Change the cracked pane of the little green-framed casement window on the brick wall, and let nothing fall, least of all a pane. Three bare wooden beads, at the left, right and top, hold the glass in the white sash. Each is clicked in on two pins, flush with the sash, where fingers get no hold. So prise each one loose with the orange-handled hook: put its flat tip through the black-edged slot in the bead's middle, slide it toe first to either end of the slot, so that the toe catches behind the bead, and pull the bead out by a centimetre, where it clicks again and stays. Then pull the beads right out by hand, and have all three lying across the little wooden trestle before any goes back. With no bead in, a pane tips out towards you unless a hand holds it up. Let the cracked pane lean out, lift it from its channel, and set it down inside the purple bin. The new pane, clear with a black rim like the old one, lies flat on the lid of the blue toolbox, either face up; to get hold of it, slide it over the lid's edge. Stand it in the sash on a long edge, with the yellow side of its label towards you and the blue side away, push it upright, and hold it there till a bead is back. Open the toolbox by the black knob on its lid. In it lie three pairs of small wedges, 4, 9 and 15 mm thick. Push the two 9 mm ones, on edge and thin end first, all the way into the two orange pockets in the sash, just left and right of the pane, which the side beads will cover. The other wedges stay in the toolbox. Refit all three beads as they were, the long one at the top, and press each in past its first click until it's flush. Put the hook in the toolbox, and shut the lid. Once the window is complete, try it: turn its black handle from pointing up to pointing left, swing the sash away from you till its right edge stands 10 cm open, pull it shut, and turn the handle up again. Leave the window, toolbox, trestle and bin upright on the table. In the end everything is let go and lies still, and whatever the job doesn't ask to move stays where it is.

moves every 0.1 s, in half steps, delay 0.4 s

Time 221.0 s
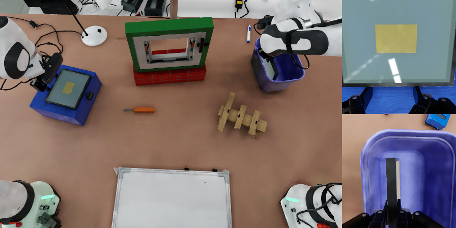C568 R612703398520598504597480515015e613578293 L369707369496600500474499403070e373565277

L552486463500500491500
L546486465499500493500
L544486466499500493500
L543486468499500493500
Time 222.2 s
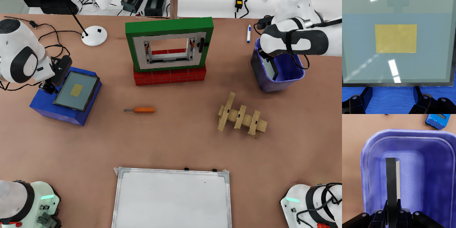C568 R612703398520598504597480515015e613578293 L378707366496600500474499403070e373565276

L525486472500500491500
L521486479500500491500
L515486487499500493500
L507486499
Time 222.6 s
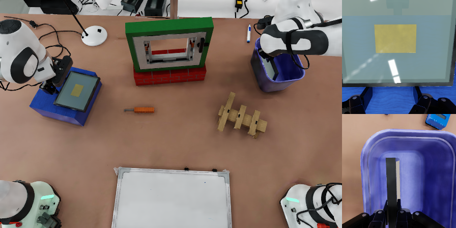C568 R612703398520598504597480515015e613578293 L379707365496600500475499403070e371564275

L500486509
L496488516
L495492515
L496496513
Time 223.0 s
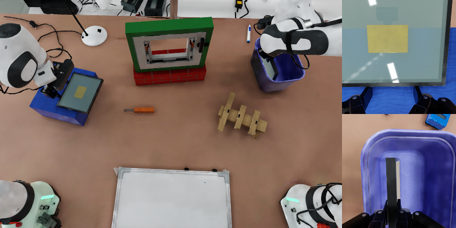C568 R612703398520598504597480515015e613578293 L382706360499600499474499403070e368563273

L495498511
L496500509
L495502506
L495504506
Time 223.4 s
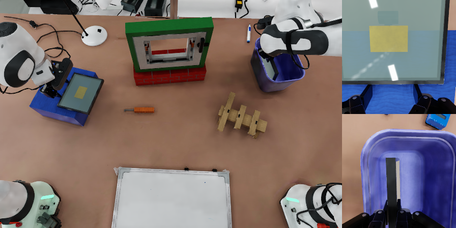C568 R612703398520598504597480515015e613578293 L382705361501600500475500403070e366563272

L494506504
L494506504
L495506502
L495506502
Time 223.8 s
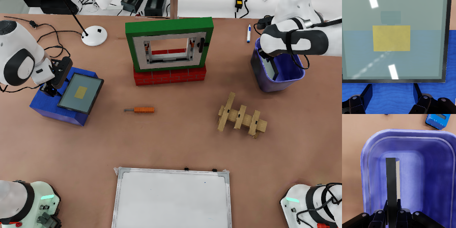C568 R612703398520598504597480515015e613578293 L382704362501600500475500403070e366563272

L496506503
L496504503
L498502504
hold
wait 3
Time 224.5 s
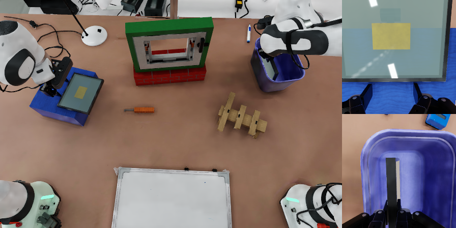C568 R612703398520598504597480515015e613578293 L381705362499600499475499403070e367563272

hold
R500500500500500500516 L497476501501500498470
R500500500500500500516 L491450500501500498470
R500500500500500500516 L494422499501500498472
R500502500500500500509 L501398494501500494488
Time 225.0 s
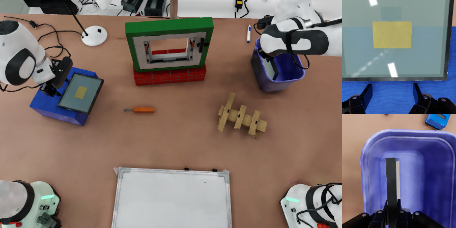C568 R612702398520598504597480515015e613578293 L381705362499600499475499403070e367563272

R501504498 L507394490500500491500
R496496498 L520390478496506496500
R494484499 L529392470491512504500
R492478498 L530406470491514509500
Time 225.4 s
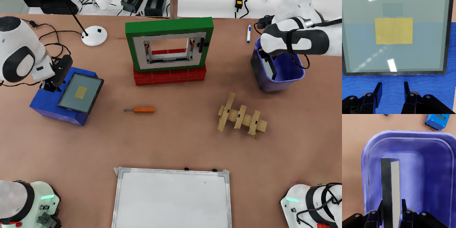C568 R612702398520598504597480515031e613578293 L380700364494600500474498404040e363563270

R487464500 L536414469488518519500
R485456499499502497500 L537424467485522526500
R478432500 L540426464481528533500
R471414499 L544426466480530535500
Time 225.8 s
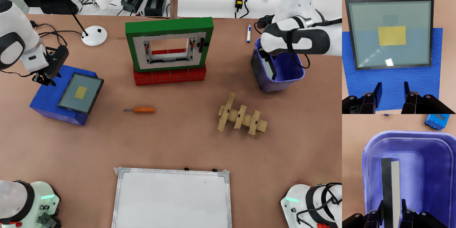C568 R611700398520598504597480515031e613577292 L383686361492600496469493405040e355562265

R463406493506496496500 L540434473482528536500
R456406485512490495500 L534442481482528536500
R458422477513486493500 L523456489484524532500
R452436463519480489500 L525456490481528533500
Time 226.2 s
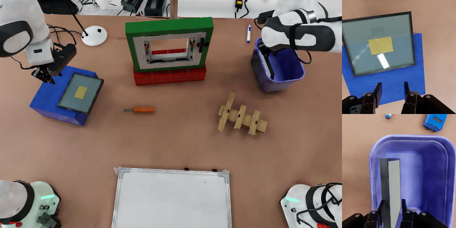C568 R609692398520598503597479515031e614575289 L390675355477597489460480411040e357562264

R451446451522472487500 L528454489480530535500
R444452443529468486500 L533454487479534539500
R438454440531464487500 L538456487477536542500
R435454437533462487500 L539466488475536541500
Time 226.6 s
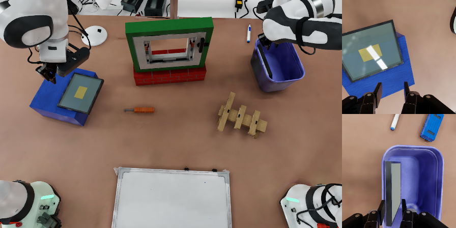C568 R603677397524596510595474519031e616570281 L396667351461591484454466418040e364562266

R437452438533462487500 L539474493474536543500
R437452438533460487500 L539486497474536543500
R436454439532460489500 L538492499474534543500
R435460441530460488500 L539502502474534543500
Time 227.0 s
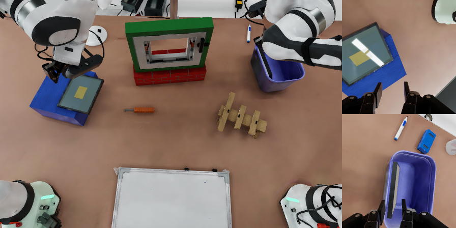C568 R595669391532590529587460529031e619565270 L402661347443580483450450430040e375563268

R436466444530460488500 L538510503474534543500
R435476446531460487500 L539520506472534542500
R435484447531460487500 L538528508472534542500
R434494449529460487500 L539540511472532542500e600568528
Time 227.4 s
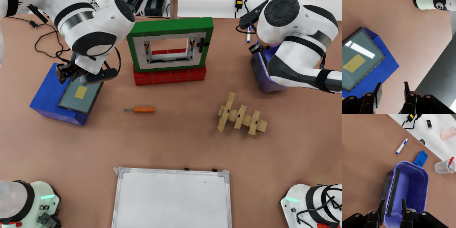C568 R587660384533580550576446536031e625562259 L409661345425565486451432445040e390568271

R434502449527460487500 L538548512472532542500e598574527
R434510454528460485500 L539558515472532542500
R433518455528460485500 L538564519472530542500
R430530456528460485500 L539568521471530544500
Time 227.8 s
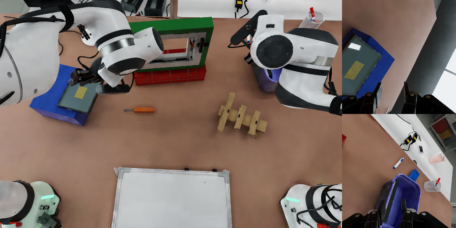C568 R578655378529567569563433539031e629561252 L415665344412548494458418461040e406575273

R432538457526460484500 L539568521471530544500
R433550460526462484500 L542568519471530544500
R435560465527464482500 L545568518471530544500
R435572470526464479500 L541570516473528540500
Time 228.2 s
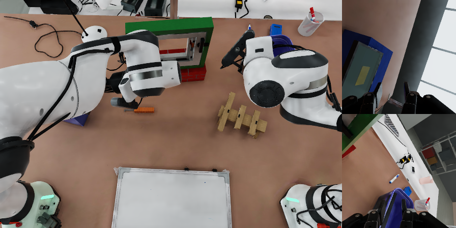C568 R569655373520551584549421537031e630561250 L422676345404529505471407476040e419587275

R432584475524466478500 L537574516474526539500
R447578480517474484500 L526554515480518530500
R445584484517474484500 L503556517486510520500e523562521
R442590482520472483500 L484558519489504513500e511548528
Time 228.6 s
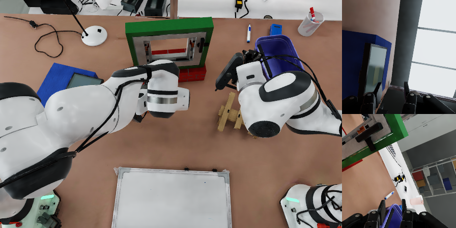C568 R561659369506534594535411530031e627561251 L428688346402510518488401490040e431601276

R456576485513478487500 L479540519490500506500
R452588480514476485500 L464530522492498503500
R447592480518472482500 L454524526494498499500
R460576482513478487500 L462516522
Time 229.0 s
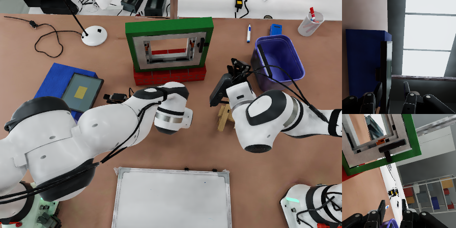C568 R553666367494521598523405522031e619562257 L431699347404500527500400497040e437612276

R462586481512478486500 L468508515
R462584481512480486500 L478504509
R463578484513480487500 L485500504
R473568487508486488500 L487500503
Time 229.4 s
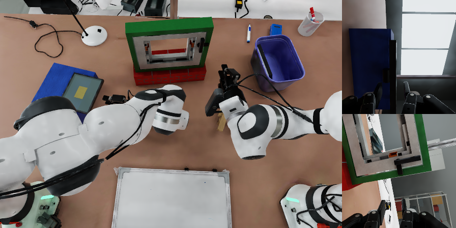C568 R546674366483511598515402513031e610565263 L427704349404498526501400498040e437616278

R477566488505488489500 L487498503
R478560491504488488500 L487498503
R479554492504488491500e465532539 L488496501
R484554492503490490500e468530538 L491494500
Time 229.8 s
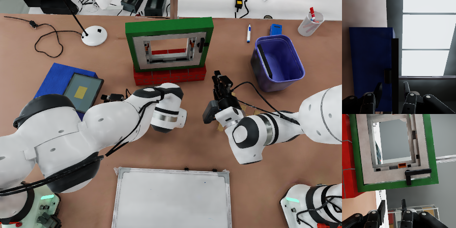C568 R541680364474503597509401505031e602569269 L426704350403498526501400499040e437616279

R489554495502492492500 L494492499
R493554496500494491500 L498494499
R496552500500496491500 L501496498
R496552500500496491500
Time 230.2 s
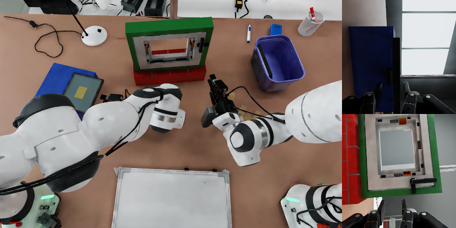C568 R537684362468499595505400500031e597573273 L424705350404498527502400500040e436615280

R498548499499496493500
R503544499497498492500
R506540501496500494500
R509536500496500494500
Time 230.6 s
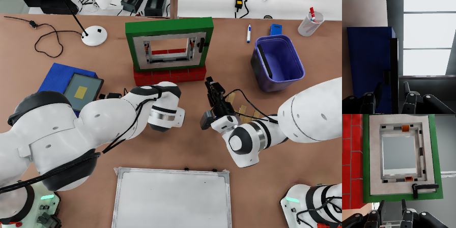C568 R535686362465496593504400498031e594575275 L424704350403500526500400500040e436613280

R509534500494500495500
R509536500494502495500
R509532500494502495500
R506526501496502496500
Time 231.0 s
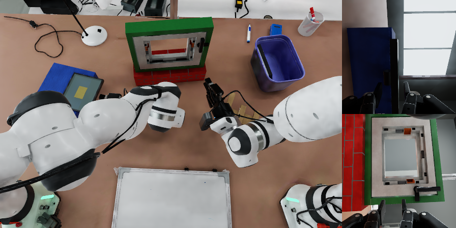C568 R534687362463495593503400496031e592577276 L424704350404500526500400501040e435613280

R502516501
R499506502
hold
R497496501
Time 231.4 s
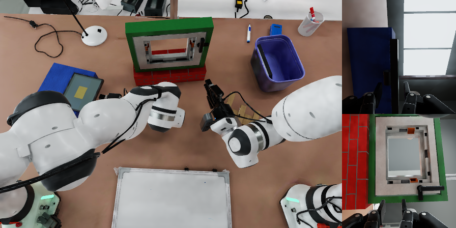C568 R536691361464498593501400498031e592578278 L424704350404500526500400500040e435613280

R500496500
R502496501
R503496499
R503496499 L504498502
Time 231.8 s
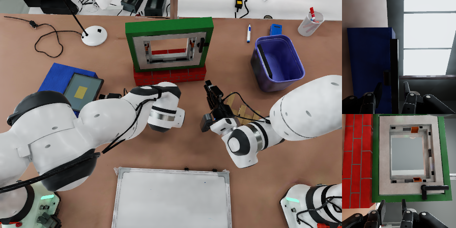C568 R535692362464498593501400499031e591578278 L424704350404500526500400500040e436613280

R503496499 L504498502
R503496499 L504498502
R503496499
R503496499
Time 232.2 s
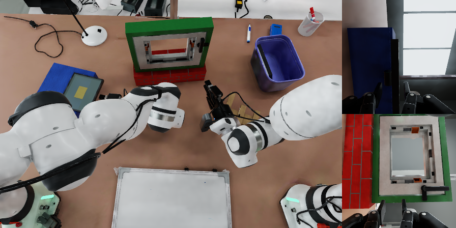C568 R535692362464499593500400499031e591578278 L424704350404500526500400500040e436613280

R503496499
R503496499
R503496499
R503496499
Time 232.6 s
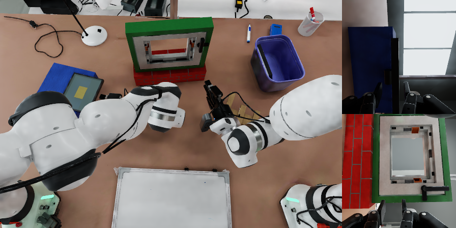C568 R535692362464499593500400499031e591578278 L424704350404500526500400500040e436614280

R503496499
R503498499
R504498497
R504500497
R504500497
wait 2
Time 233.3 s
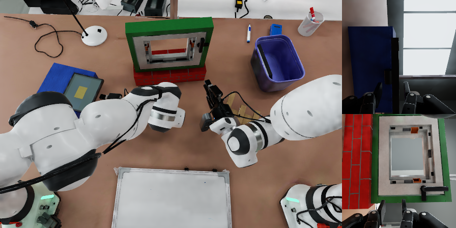C568 R535692362464499593500400499031e591578278 L424704350404500527500400500040e436614280

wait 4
L482498505
L470496507
L460496509
L455498509
L458500508
L462500508
L467500508498502495500
L475498505499502493500
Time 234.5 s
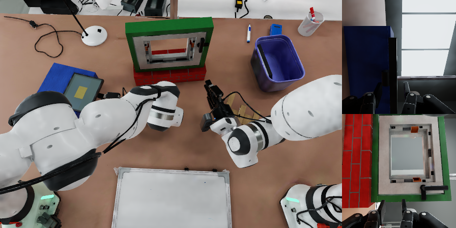C568 R536692362464499593500400499031e592578278 L421703351403497525503400499040e436614280

L475498505497502492500
L474498507497504492500
L472498506497504492500
L473496505497504492500
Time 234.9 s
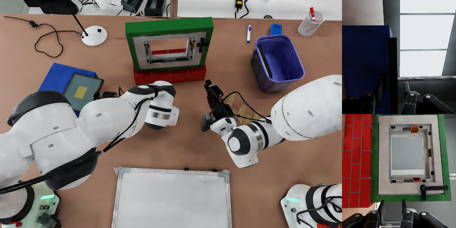C568 R536692362464499593500400499031e592578278 L417704352403496525504400500040e435614281

L479496503500502491500
L484496501500502491500
L486496502500502491500
L487498500500502491500
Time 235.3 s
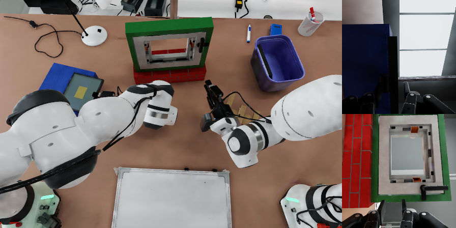C568 R536692362464499593500400499031e592578278 L416704353403495525505400500040e435613281

L487498500500502491500
L487498498500502491500
L490496497499502493500
L494498495
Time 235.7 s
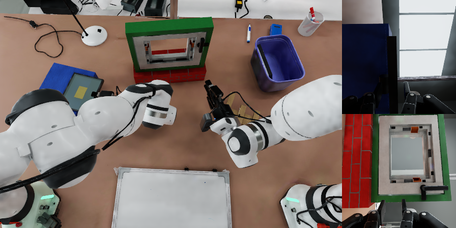C568 R536692362464499593500400499031e592578278 L415704353403496525504400500040e435612281

L497500496
L501502498
L503504499
L504506502
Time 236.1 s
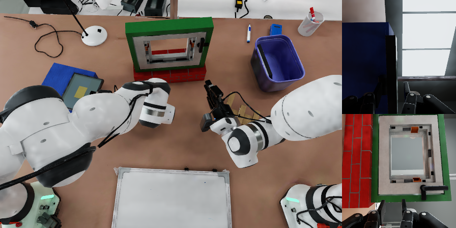C568 R536692362464499593500400499031e592578278 L413703353403500526500400501040e433609281

L503504504
L503504504
L503504504
L501504503
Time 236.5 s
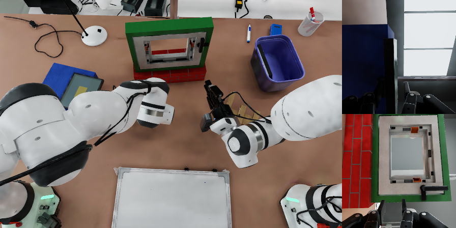C568 R535692362464499593500400499031e592578278 L413703353404501526500400501040e432608282

L501504503
L501504503
L503504504
L503502504
L504500504
L503500504
L503498504
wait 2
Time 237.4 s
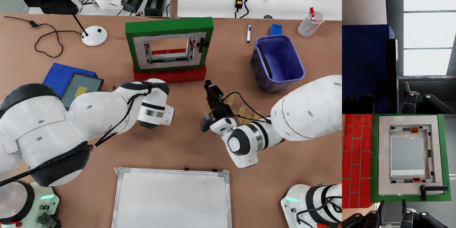C568 R535691362464499593501400499031e592578278 L413704353404500526500400501040e433608282

hold
L499498497
L499498497
L499498497499498502460
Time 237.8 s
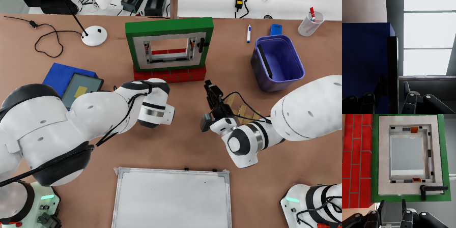C568 R535691362464499593501400499031e592578278 L414704353404500526500400500040e433609282

L499498497499498502460
L499498497499500502462
L501500498500500500478
L501500498500500500485
L501500498500500500485
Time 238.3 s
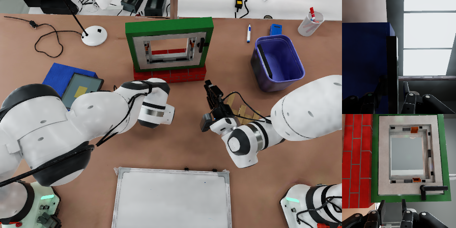C568 R535691362464499593501400499031e592578278 L413703353404500526500400500023e433609282

L501500498500500500485
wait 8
L501480498
L501458498
L511432496504496496490
L518404495510492489490
L535388493516484477490
L546384487523478467490
